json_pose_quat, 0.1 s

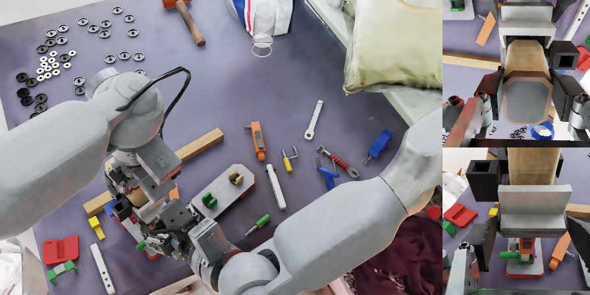R 515 10 198, 83 27 -49, 31 -95 0, 66. L 552 22 261, 17 5 -98, -32 95 0, 42. Camera 107 52 1030, 50 -23 -84, -42 -91 0
{"right": {"position": [0.515, 0.010, 0.198], "rotation": [0.081, -0.852, -0.136, -0.498], "gripper": 0.066}, "left": {"position": [0.552, 0.022, 0.261], "rotation": [0.090, -0.163, 0.982, 0.013], "gripper": 0.042}}

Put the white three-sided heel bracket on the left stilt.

{"right": {"gripper": 0.052}, "left": {"position": [0.544, 0.020, 0.260], "rotation": [0.089, -0.162, 0.983, 0.013], "gripper": 0.028}}
